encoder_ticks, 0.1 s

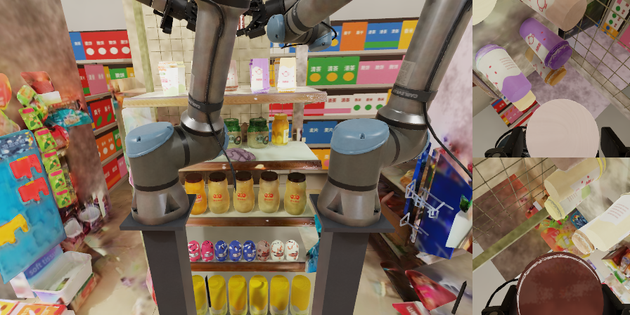R joints -60 -80 -118 1 135 114, 413 48 242, 24 94 -23, -61 -3 -79, 75. L joints -48 -67 -97 -143 28 -3, 408 124 243, 40 -83 -38, 74 5 67, 74. Camera -565 2 112, 93 6 -36, 5 -100 -3
1363,1139,702,2062,3586,3343,75,1505,1284,943,418,2371,2010,74

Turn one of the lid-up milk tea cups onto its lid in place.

1363,1139,702,2062,3586,3343,35,1495,1288,934,439,2365,1992,34
